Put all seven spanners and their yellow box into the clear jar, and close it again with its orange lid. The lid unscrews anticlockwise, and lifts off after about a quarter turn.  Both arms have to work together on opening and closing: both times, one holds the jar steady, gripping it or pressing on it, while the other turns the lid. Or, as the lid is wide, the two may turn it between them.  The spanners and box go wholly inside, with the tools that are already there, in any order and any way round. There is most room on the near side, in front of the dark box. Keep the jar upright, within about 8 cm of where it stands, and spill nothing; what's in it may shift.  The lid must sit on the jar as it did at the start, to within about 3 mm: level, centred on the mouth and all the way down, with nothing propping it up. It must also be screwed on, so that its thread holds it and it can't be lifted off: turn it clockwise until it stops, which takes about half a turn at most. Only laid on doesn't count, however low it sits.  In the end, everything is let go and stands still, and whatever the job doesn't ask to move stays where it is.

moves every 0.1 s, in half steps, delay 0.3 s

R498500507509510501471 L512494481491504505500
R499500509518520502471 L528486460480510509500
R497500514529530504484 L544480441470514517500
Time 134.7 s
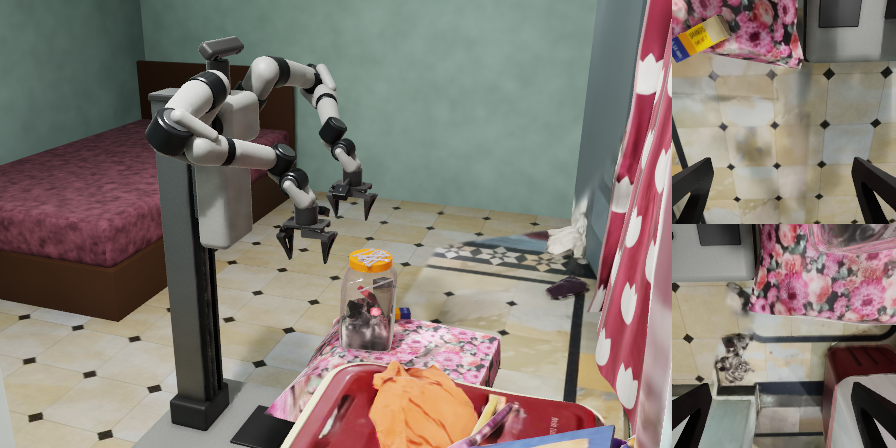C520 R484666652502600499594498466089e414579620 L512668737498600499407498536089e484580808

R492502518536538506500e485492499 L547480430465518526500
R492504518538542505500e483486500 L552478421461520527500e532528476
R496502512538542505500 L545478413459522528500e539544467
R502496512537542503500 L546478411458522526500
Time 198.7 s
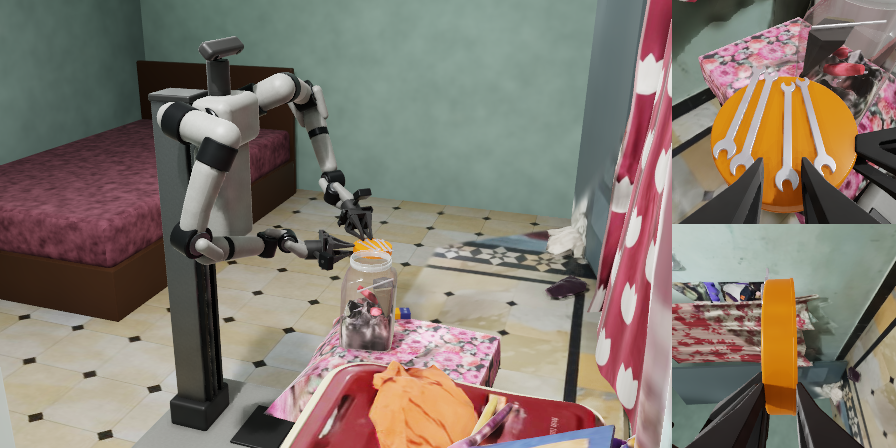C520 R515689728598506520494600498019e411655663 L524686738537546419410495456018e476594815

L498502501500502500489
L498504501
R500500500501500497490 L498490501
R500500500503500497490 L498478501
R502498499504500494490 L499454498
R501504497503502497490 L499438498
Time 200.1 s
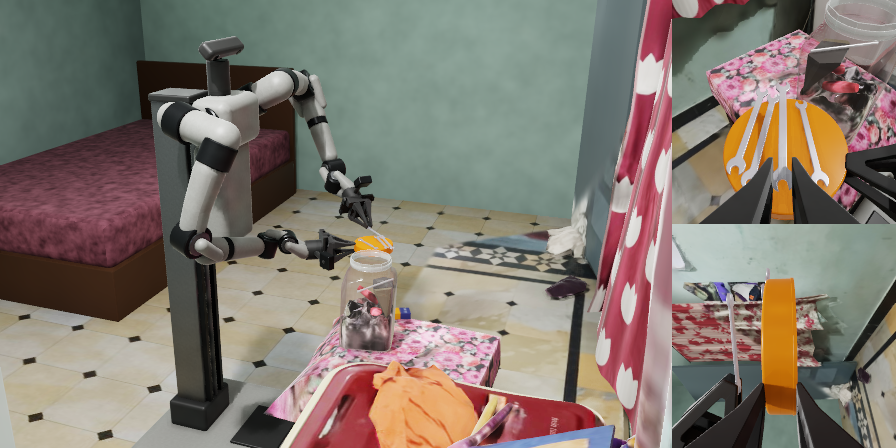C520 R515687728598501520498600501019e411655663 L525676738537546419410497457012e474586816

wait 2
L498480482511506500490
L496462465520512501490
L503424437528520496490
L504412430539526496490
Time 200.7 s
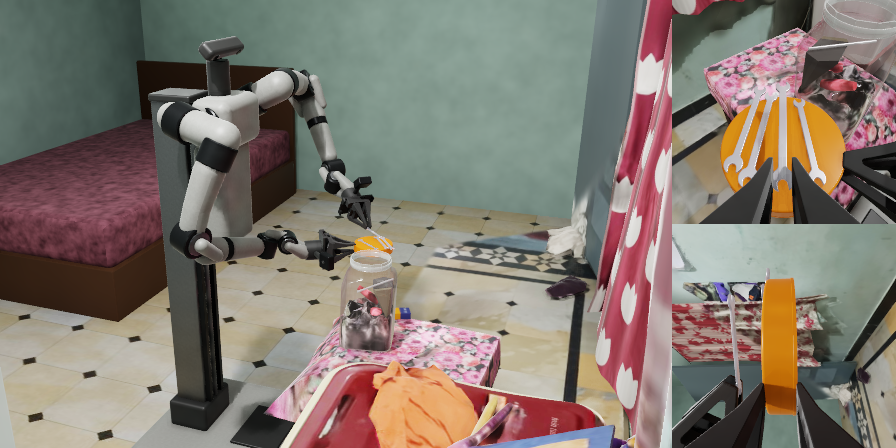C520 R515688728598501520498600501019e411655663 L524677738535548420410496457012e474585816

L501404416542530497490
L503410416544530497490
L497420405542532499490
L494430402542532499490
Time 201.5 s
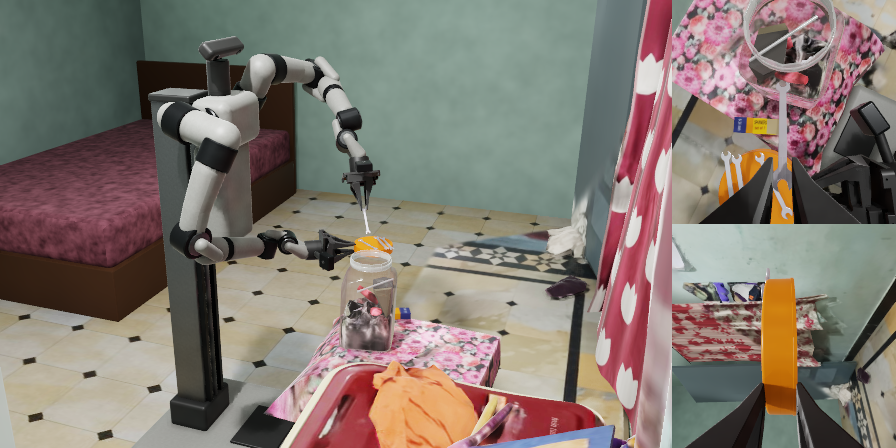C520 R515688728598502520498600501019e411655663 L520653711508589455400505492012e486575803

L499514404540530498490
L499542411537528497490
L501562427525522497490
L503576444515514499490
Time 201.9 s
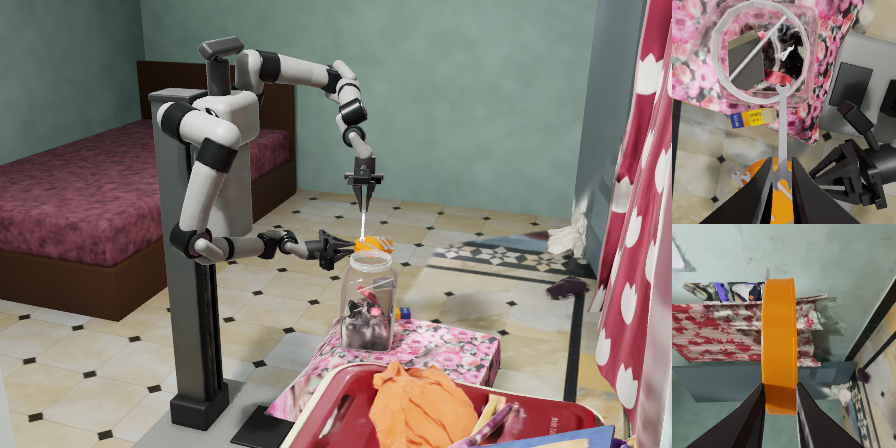C520 R515688728598502520498600501019e411655663 L519650694498599484401500514012e501576776

L508580465506506498490
L509588478e501548461
L508586480e500550470
L511582479
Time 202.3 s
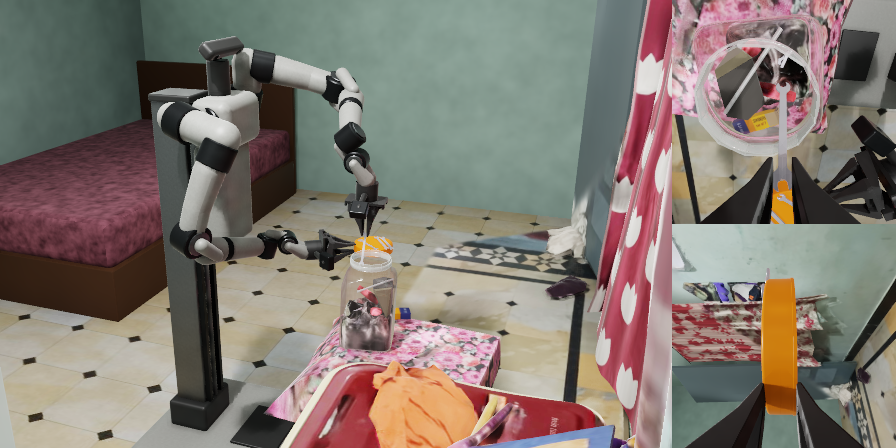C520 R515688728598501520498600501019e411655663 L520664682497600502403497525012e503578752

L510572479
L510562486
L510542488
L508528486
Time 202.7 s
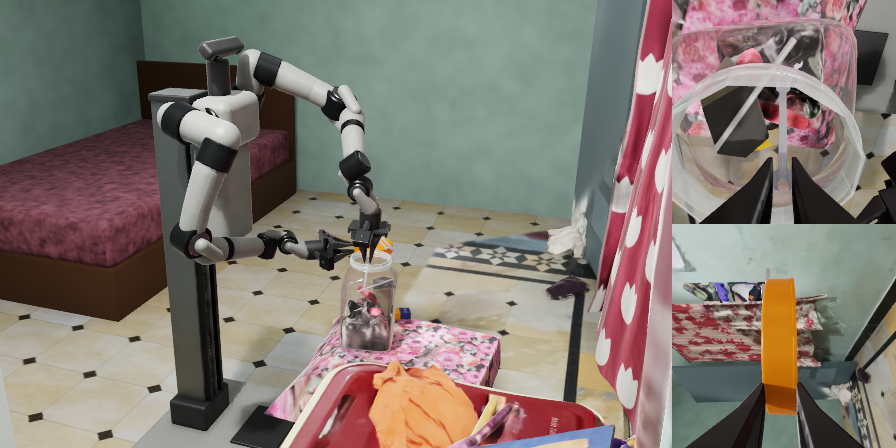C520 R515688728598501520498600501019e411655663 L521681680496600503403496525012e503588746

L507514489497504497514
L507504491497504497506
L509500495499502496505
L509500497
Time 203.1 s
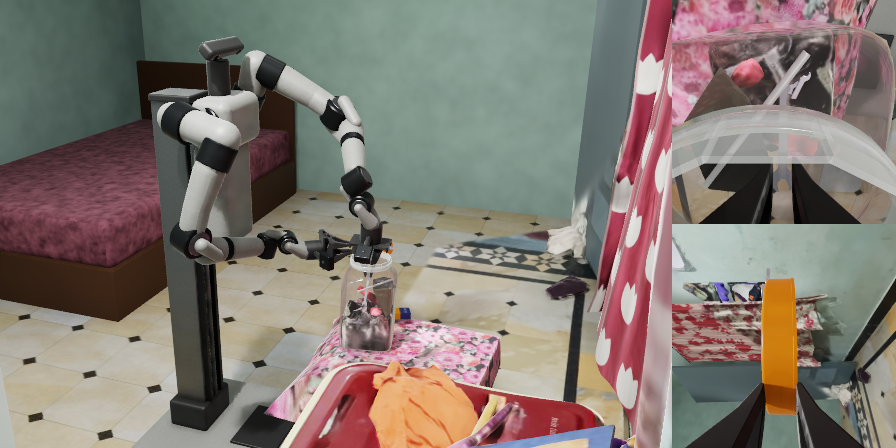C520 R515688728598501520498600501019e411655663 L522689679496600503403495525012e502594743

L507500495
L507500495
L505500496
L503500497
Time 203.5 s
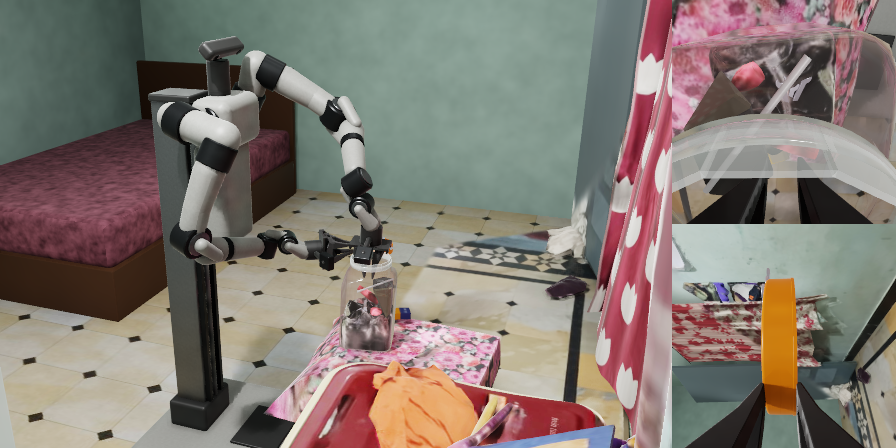C520 R515688728598501520498600501019e411655663 L522689679496600503403496526019e502594743

hold
hold
L499478503
L496456506
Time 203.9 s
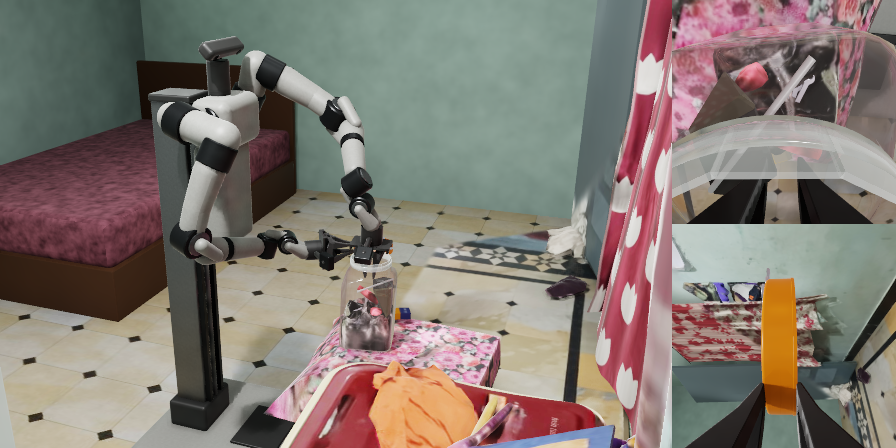C520 R515688728598501520498600501019e411655663 L523689679497600503403496526019e502594743

L491426510
L496410523497496499500
L498402535489490500500
L498406548484486497500
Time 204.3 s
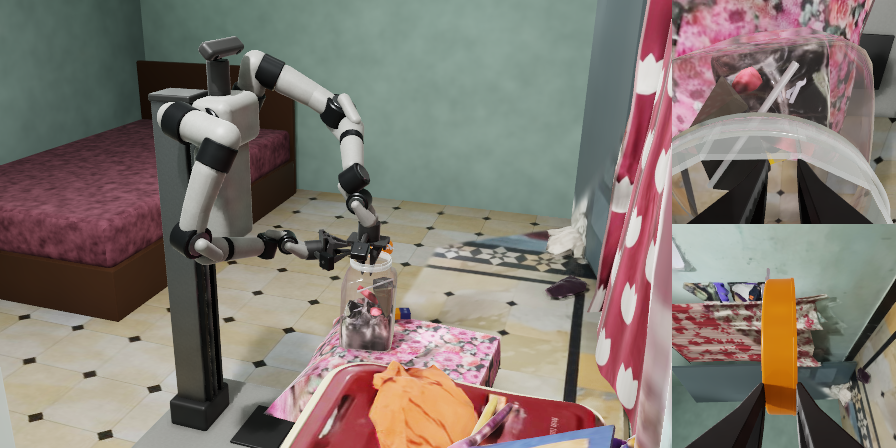C520 R515688728598501520498600501019e411655663 L521685678497600502404496528019e503591745

L500434575473478497500
L498456588463472497500
L499496603460466500500
L496522606458466503500
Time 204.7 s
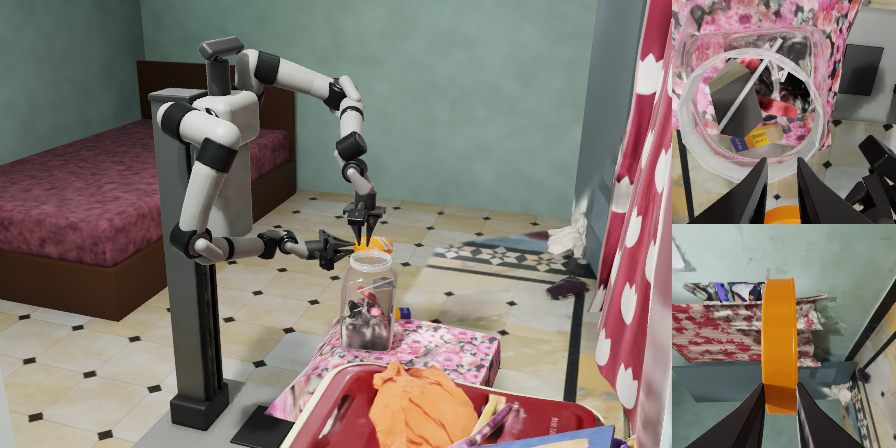C520 R515688728598501520498600501019e411655663 L519666683499600490403501523019e503583760

L496528599456468501507
L498528599455468499507
L500534600457468499500
L497544601457468499500
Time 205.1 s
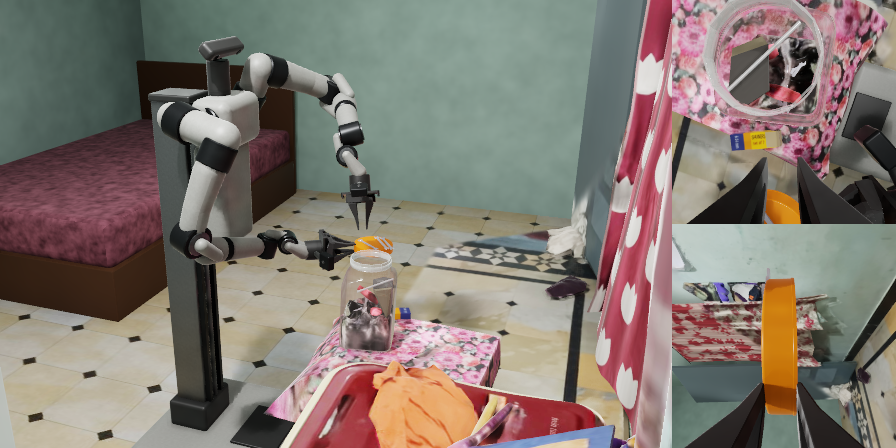C520 R515688728598501520498600501019e411655663 L519663700507591459400508502019e496585792

L496546599457468499500
L493552598457468499500
L497550591466472500500
L493544575470478500500
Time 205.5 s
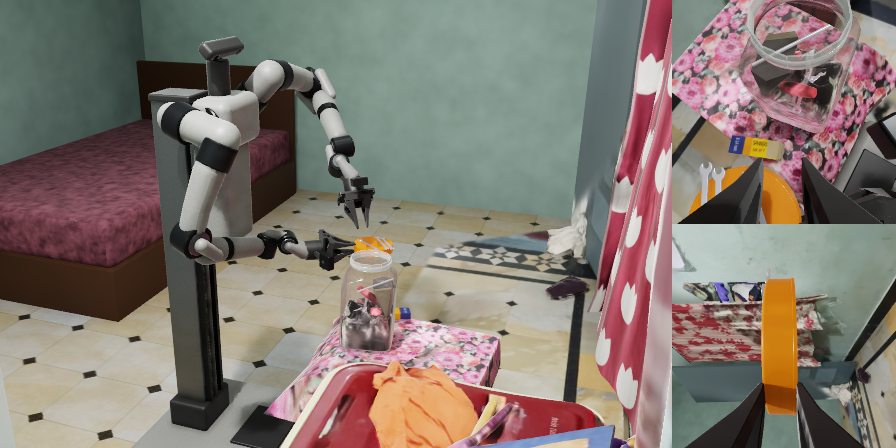C520 R515688728598501520498600501019e411655663 L519668716521571432403507478024e481583811

L496528546478486499500
L495522534487490500500
L498508513491494499500
L502502506
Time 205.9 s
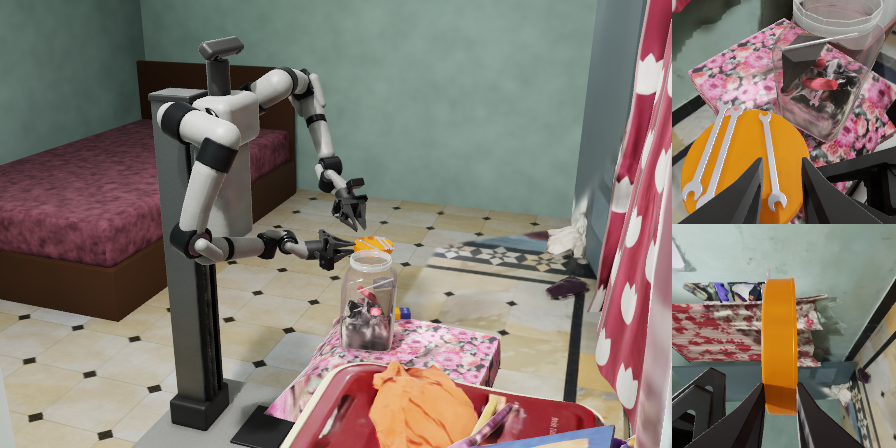C520 R515688728598501520498600501019e411655663 L519676732535551421408501460024e474585816

hold
hold
hold
L507512491
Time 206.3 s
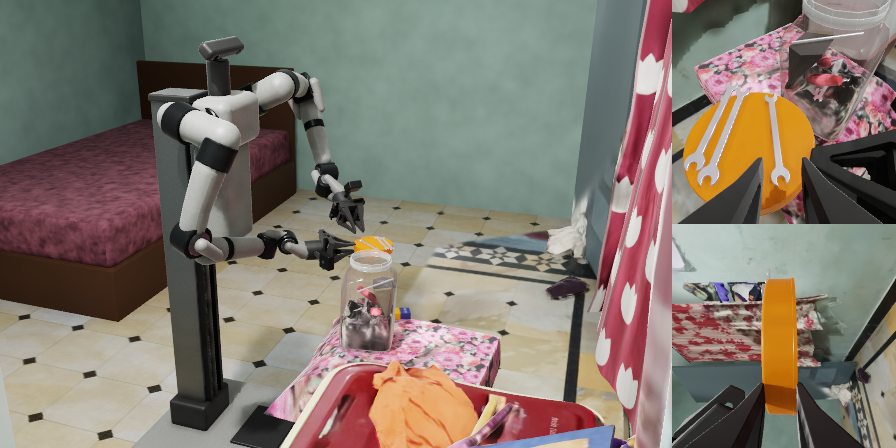C520 R515688728598501520498600501019e411655663 L518678735537547420410499457024e474588816

L511526483501502497500
L507528485
L502522493
L500518500
L503514501
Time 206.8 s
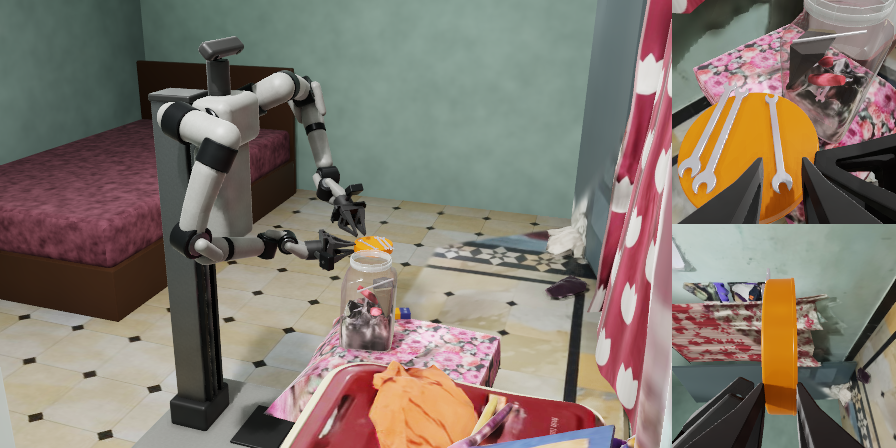C520 R515688728598501520498600501019e411655663 L519681733537546420409499457024e475591816

L503506497
L502506499
L503504501500500500475
L503502501501500502475
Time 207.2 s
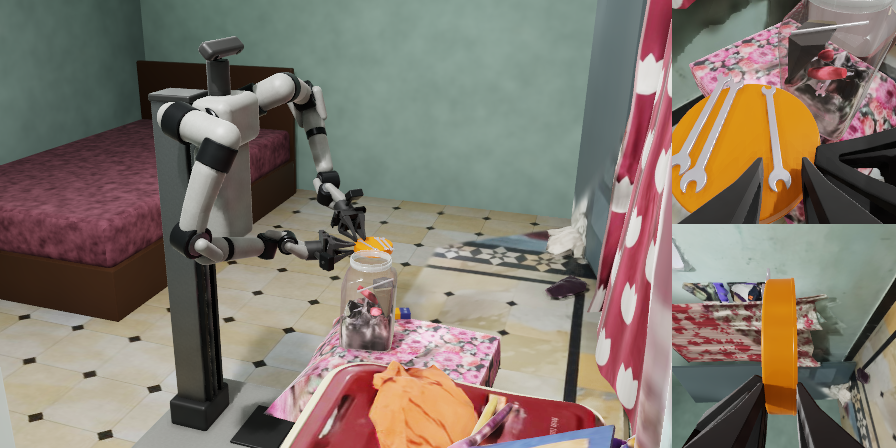C520 R515688728598502520498600500019e411655663 L519684733537547420409499458024e476594815

L503502501501498502487
L503500501500500500487
L502500499500500500487
L503490501
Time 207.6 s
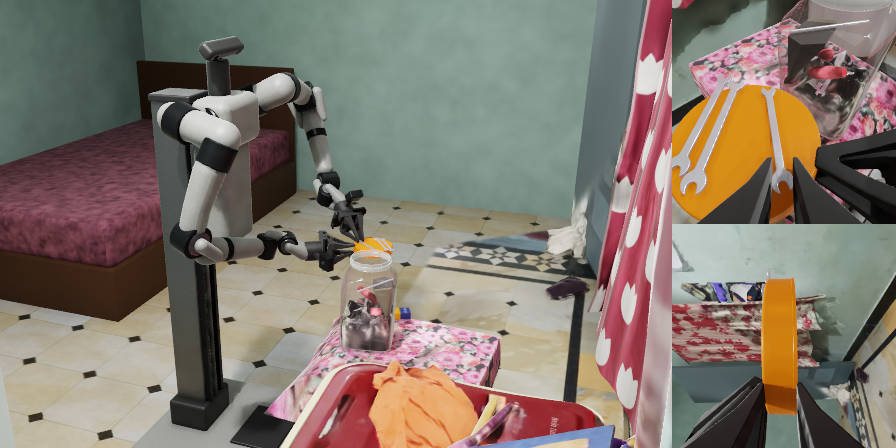C520 R515689728598502520498600500019e411655663 L519685733537547420409499458013e476594815

L500476500
L499456498
L503440501
L501460502
L499486503
L494502502
L494504500
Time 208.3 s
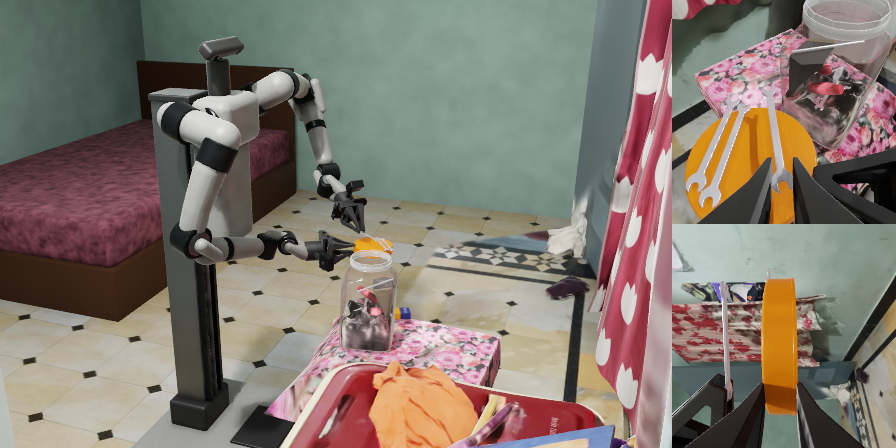C520 R515688728598502520498600500019e411655663 L520676732538546420410500457013e475588816

L496502499
L495502498
L496502499
hold
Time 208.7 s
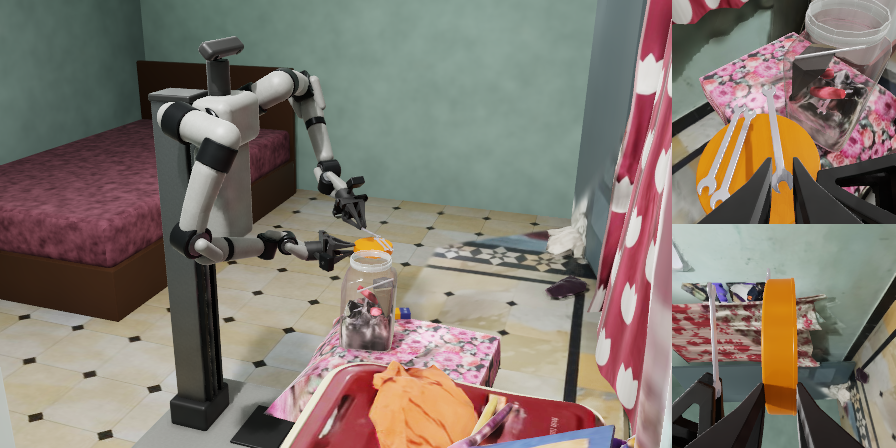C520 R515688728598502520498600500019e411655663 L521675733538546420410500457013e474586816

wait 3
L499482485511508500490
L498464471519516499490
L504428447528526496490
L506418440538532494490
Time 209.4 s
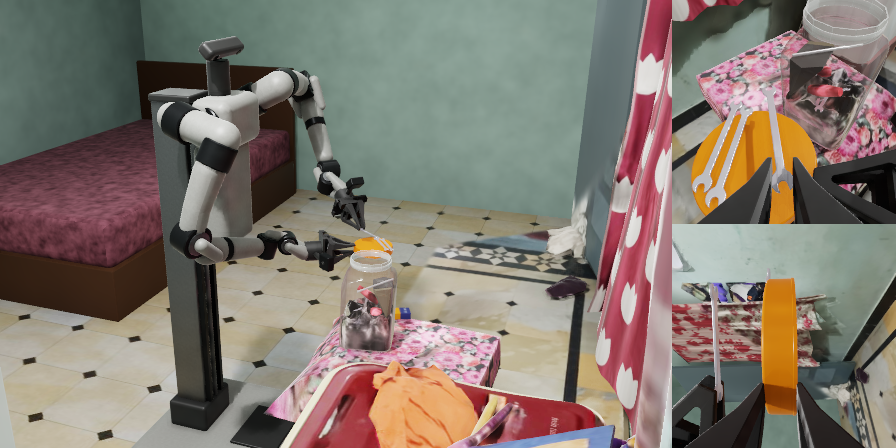C520 R515688728598502520498600500019e411655663 L519676732536549420409499458013e474585816

L509412433540536492490
L509418433540536492490
L500430425538536494490
L499434422537536495490
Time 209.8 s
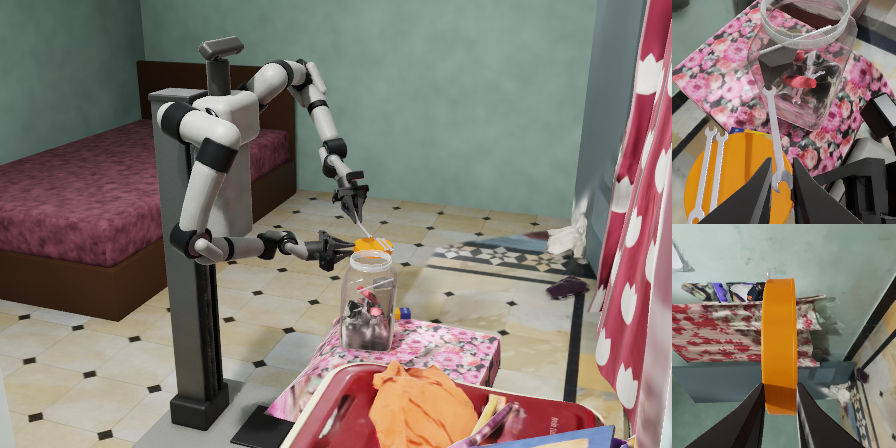C520 R515688728598502520498600500020e411655663 L517666724521568430403506477013e475577814

L498446424537538497490
L500454423537538497490e573484407
L505470428540536494490e570480389
L504476424540538492490
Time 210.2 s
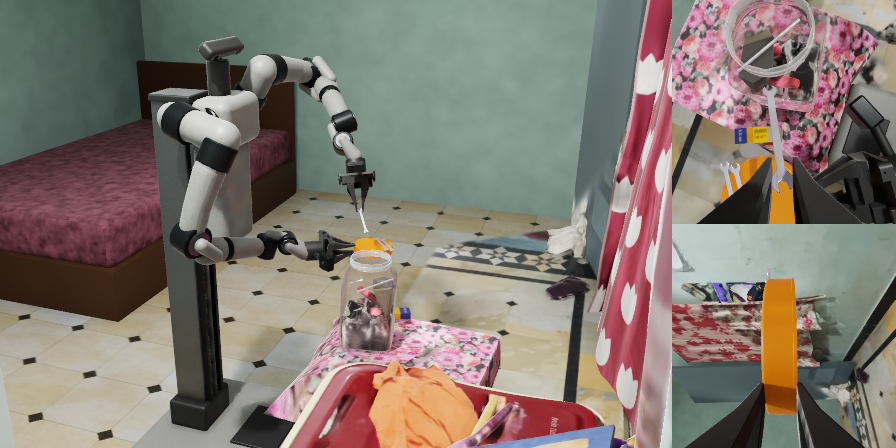C520 R515688728598502520498600500019e411655663 L517654711505586450401509505013e484575806

L499490422538538494490
L498500426538538494490
L504524428534534494490
L506546430528530494490
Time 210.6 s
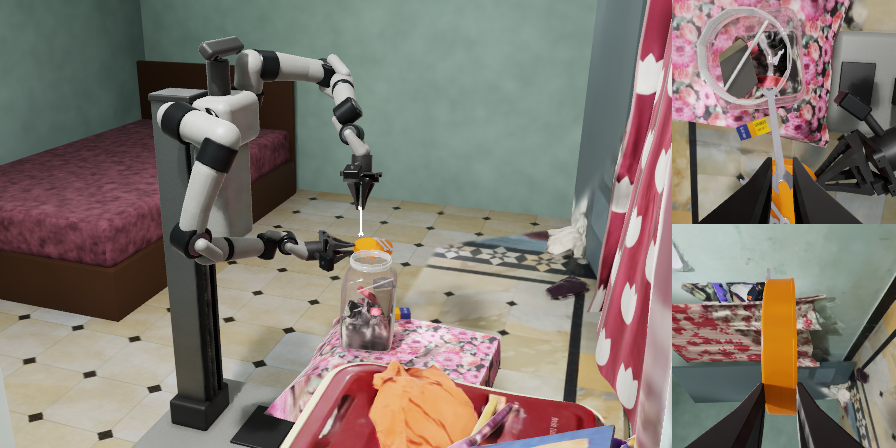C520 R515688728598502520498600500019e411655663 L517649698496597477405504532013e497572785

L509568448516518496490
L506578464506510498490
L508584476
L514584480
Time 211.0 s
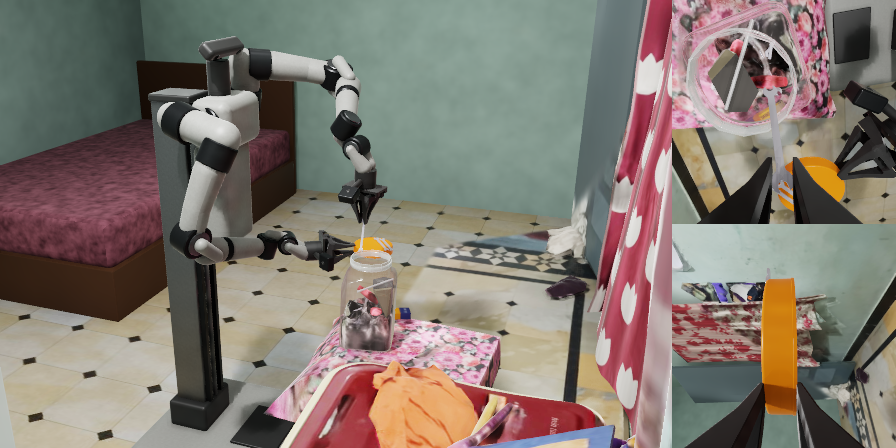C520 R515688728598502520498600500019e411655663 L518656686496600501413496550013e501571761

L515582477
L511582472
L508572476
L506562481
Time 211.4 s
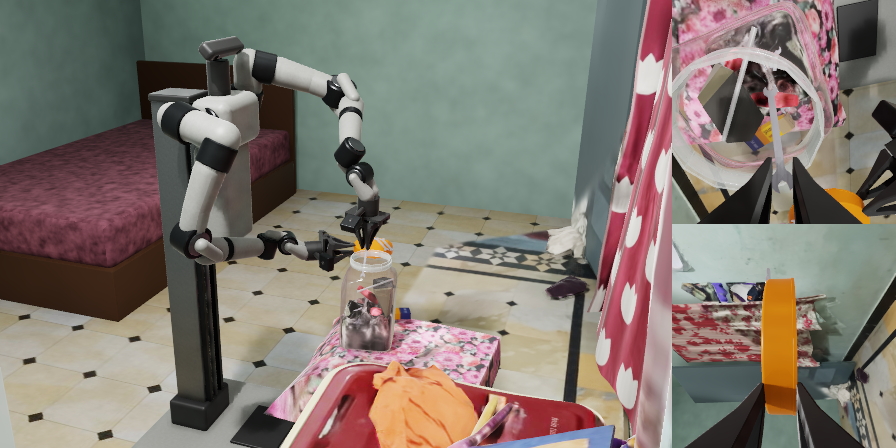C520 R515688728598502520498600500019e411655663 L520673683496600504414494551013e503581753

L506542483
L508528486
L509512488497502497514
L507504491497502497507
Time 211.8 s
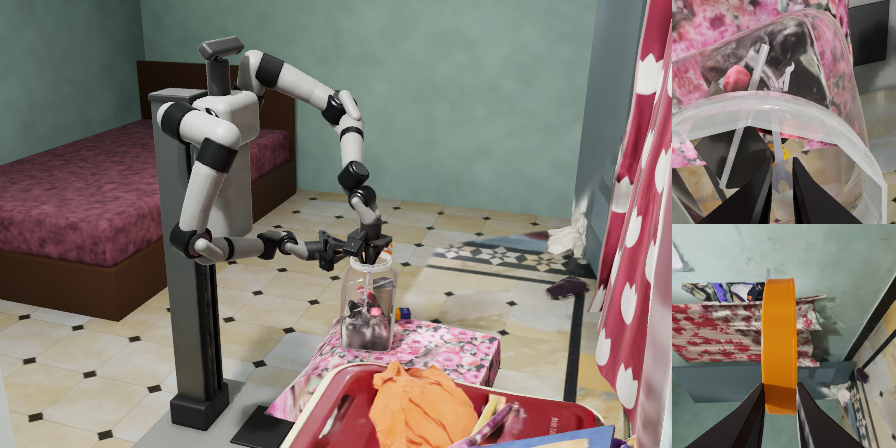C520 R515688728598502520498600500019e411655663 L521687680495600504414494551013e503591748

L507500491497502497505
L507500491
L506500493
L506498493
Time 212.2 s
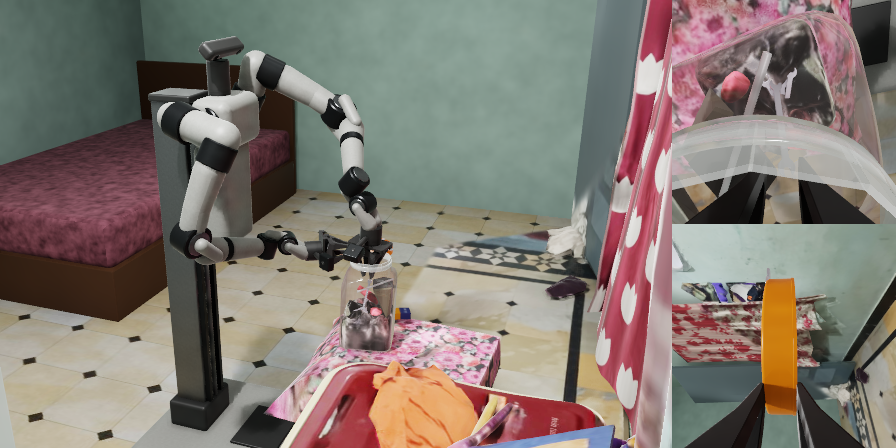C520 R515688728598502520498600500019e411655663 L522689680495600504414493551020e503593747

L504498494
L503500497
hold
hold
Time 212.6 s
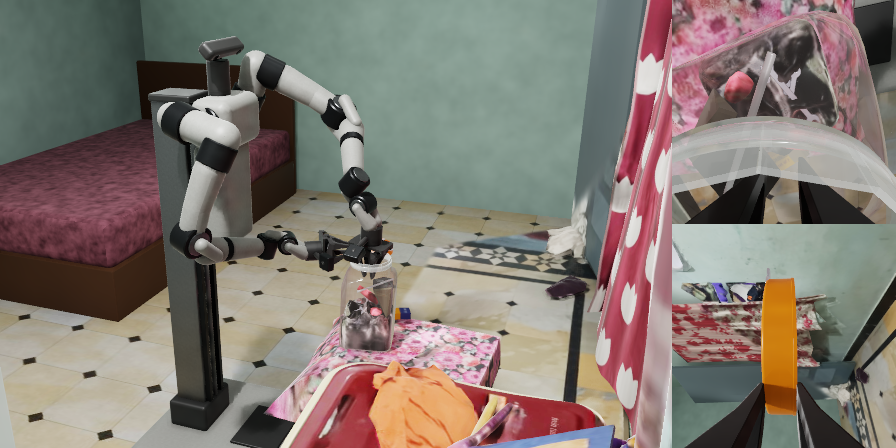C520 R515688728598502520498600500019e411655663 L522689679496600503414495551020e503593747

hold
L497478503
L494456507
L490426514
L496408525
L498402535498492501500
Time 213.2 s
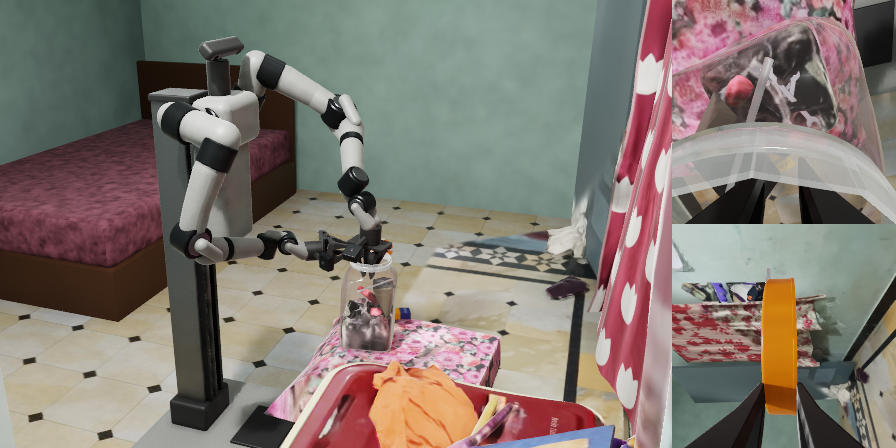C520 R515688728598502520498600500019e411655663 L521688678496600502415495553020e503592748

L496406542494490502500
L504440569480478503500
L516470586467466504500
L521512605462460507500
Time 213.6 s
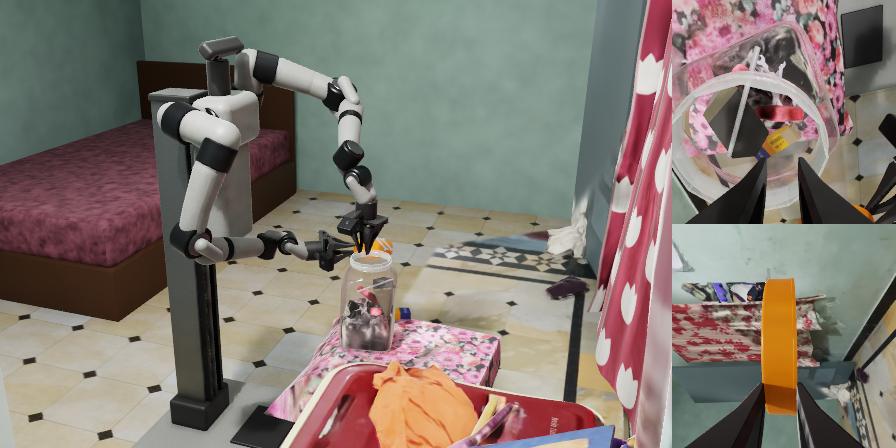C520 R515688728598502520498600500019e411655663 L518671682496600500415497553020e503582757

L518540608461460510500
L513544600459460511507
L516540596457460511507e436528621
L520540595459460509505e433518601
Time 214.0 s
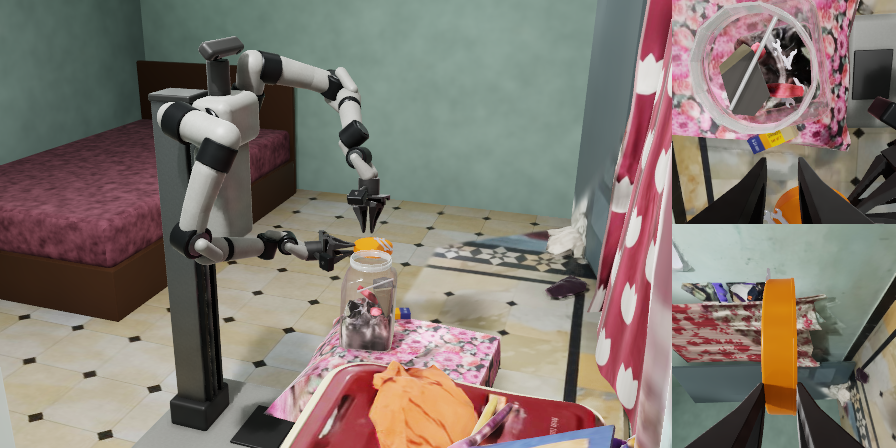C520 R515688728598502520498600500019e411655663 L522665696498596474406507534020e499580782

L514548601459460511500
L511546598460462513500
L514544597459462511500
L522536588466466506500
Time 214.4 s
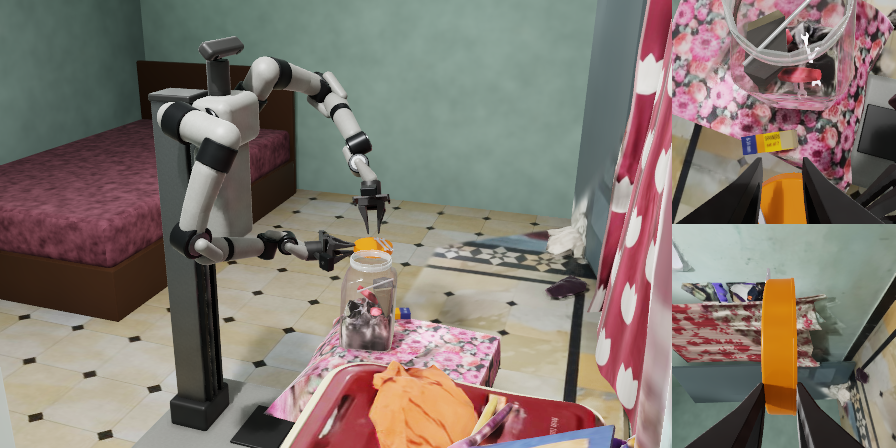C520 R515688728598502520498600500019e411655663 L526671712505583444401510506025e488585804

L512534574473470508500
L510520550479478506500
L508514533484486504500
L506506517492492503500
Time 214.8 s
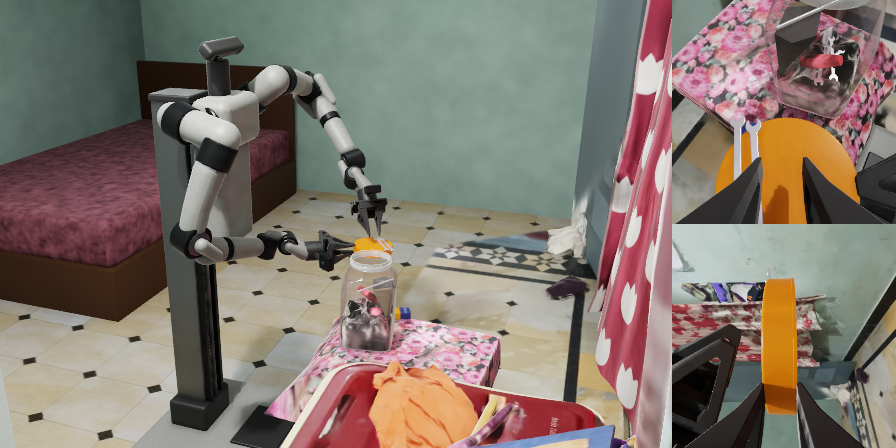C520 R515688728598502520498600500019e411655663 L529679729516565425402502481025e480587813

L503502508
hold
L503498503
L503498503
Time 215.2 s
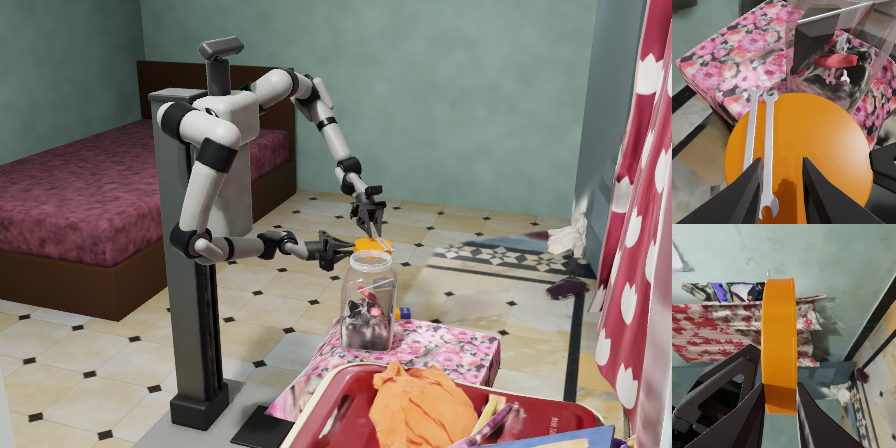C520 R515688728598502520498600500019e411655663 L530682734521558421404498473025e478589814

L503498503
hold
hold
hold
hold
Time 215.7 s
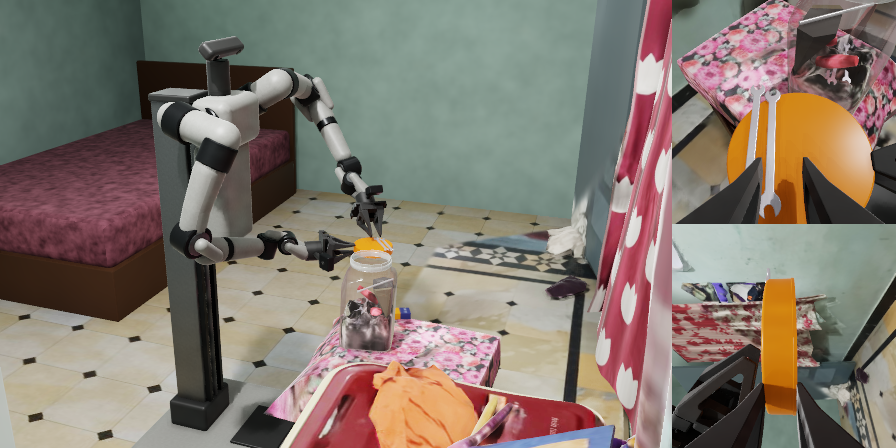C520 R515688728598502520498600500019e411655663 L530682735522558421404498472025e478589814

L503506490
L506512481
L503518484
L497522492
L498522501
L500516500
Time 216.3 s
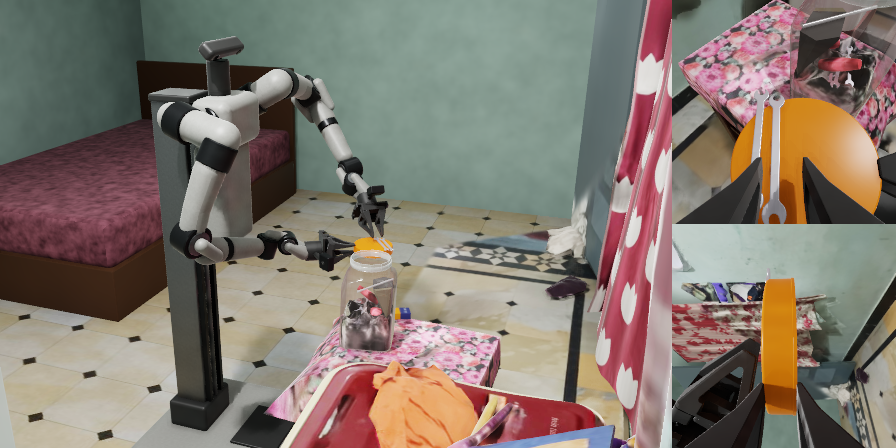C520 R515688728598502520498600500019e411655663 L531682733522557421404498472025e479590814

L499510498
L500508500
L493506498
L489506498
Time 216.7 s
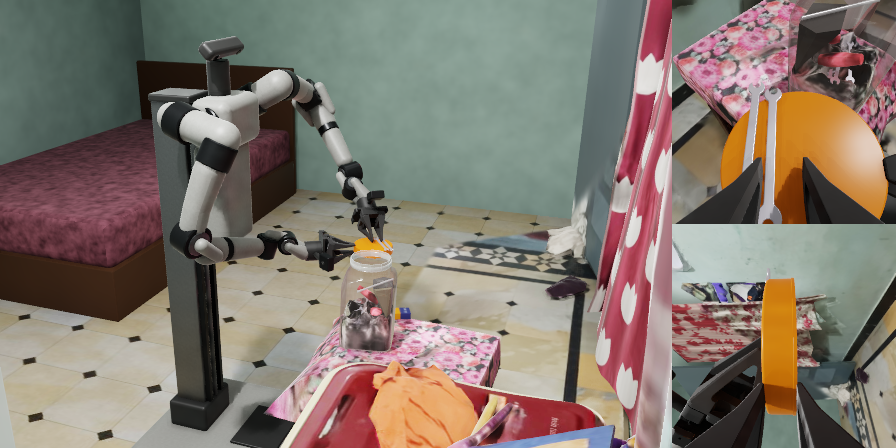C520 R515688728598502520498600500020e411655663 L531685733521557421404497472025e480593813

L484506497
L481504494
L483504495
L491504499
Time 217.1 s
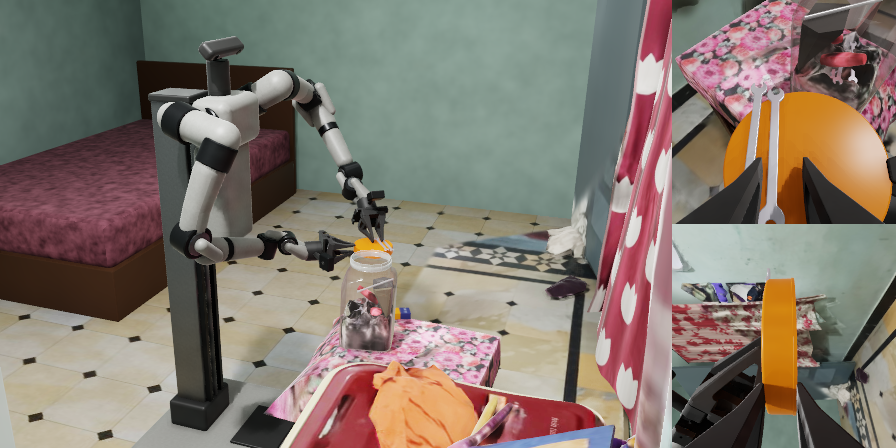C520 R515688728598502520498600500020e411655663 L531685733522557421404498471025e480593813

L496490501
L498476501
L495478517495492498500
L497486533489482493500
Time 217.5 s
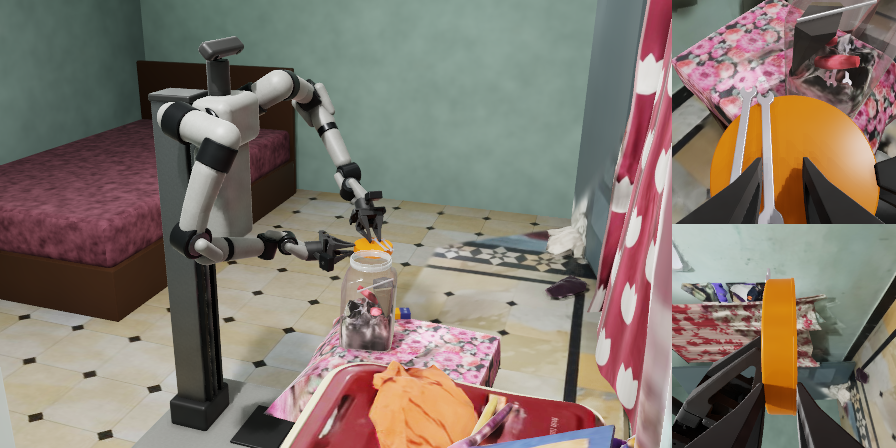C520 R515688728598502520498600500020e411655663 L529685731522557421404498472025e479592813

L492496543487478494500
L484502542487480498500
L492500524491488499500
L496504512
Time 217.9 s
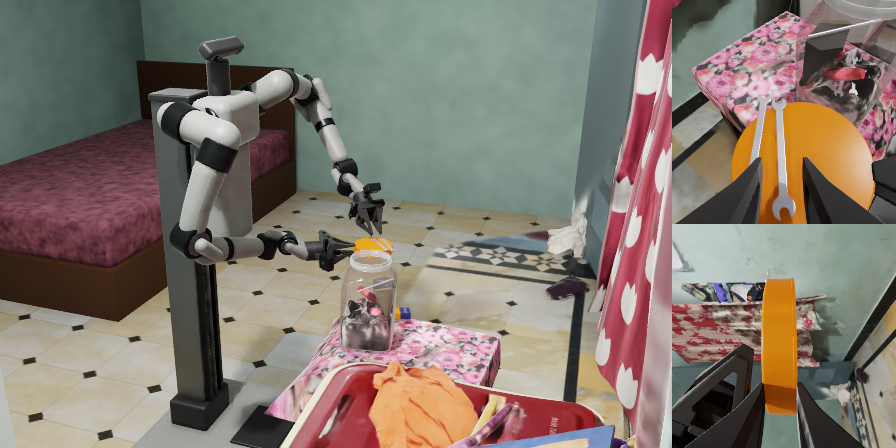C520 R515688728598502520498600500020e411655663 L530680735530552420406500465025e477589815

hold
hold
hold
hold
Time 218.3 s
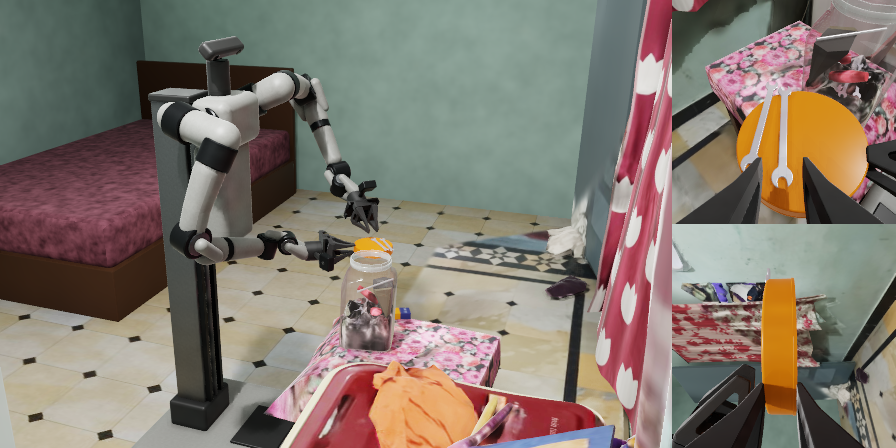C520 R515688728598502520498600500020e411655663 L529680739535548419409499459025e476589816

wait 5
L501512491498502501500
L502524482496506501500
L499526481497506503500
L499516485498506501500
